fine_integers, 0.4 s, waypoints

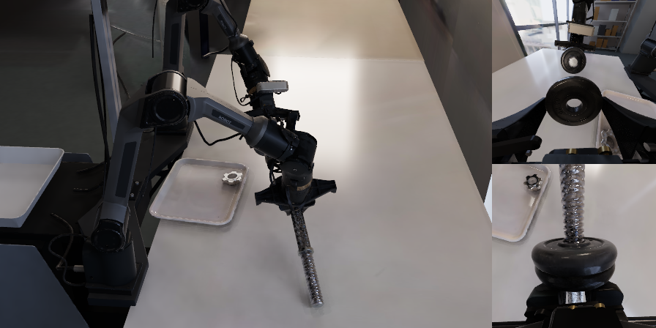R 342 -134 93, 0 46 -89, 97 20 11, 22. L 284 76 134, 24 -89 -39, -96 -27 3, 94. Camera 327 -1155 841, -7 84 -53, 100 8 0
34242,-13374,9258,-17333,-21896,-5371,2217,28375,7644,13386,17356,-12974,11260,9384

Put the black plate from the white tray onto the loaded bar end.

34241,-13376,9247,-17354,-21876,-5377,0,30262,1828,17461,17324,-13097,11253,7490
